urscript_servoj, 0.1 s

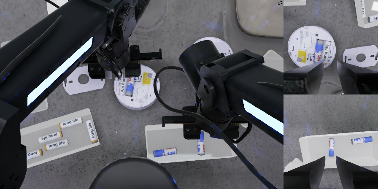R joints 23 114 65 -44 -1 24, 287 -128 57, -10 -2 -99, 2 100 -2, 22. L joints -28 135 106 -59 -2 -30, 405 43 79, 1 1 -100, -4 100 1, 22. Camera 158 -4 719, 30 0 -95, -2 -100 0
servoj([0.3947, 1.9903, 1.1397, -0.7763, -0.0116, 0.4149]) # right
rq_move(188) # right
servoj([-0.4831, 2.3609, 1.8571, -1.0293, -0.0264, -0.5189]) # left
rq_move(188) # left

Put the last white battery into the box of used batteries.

servoj([0.3936, 1.9833, 1.1434, -0.7809, -0.0215, 0.4115]) # right
rq_move(190) # right
servoj([-0.4973, 2.4422, 1.9693, -1.0629, -0.0150, -0.3442]) # left
rq_move(190) # left
